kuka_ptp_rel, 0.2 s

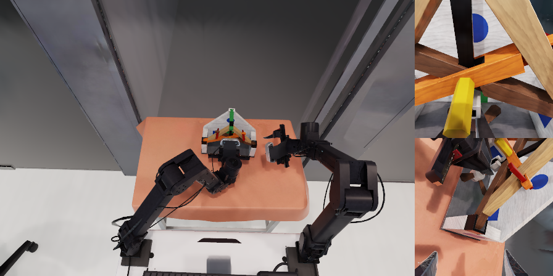R joints 0 95 53 -11 -43 -104, 388 -198 131, 43 66 -62, 71 18 69, 60. L joints -53 133 65 57 -50 -9, 420 -42 86, 98 -5 -18, -5 -100 1, 9. Camera -172 36 991, 57 2 -82, 3 -100 0

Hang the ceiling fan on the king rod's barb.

R: GRIP(60.0)
L: PTP_REL {A1 0.21, A2 0.09, A3 0.23, A4 -0.11, A5 0.19, A6 0.08}
L: GRIP(0.0)
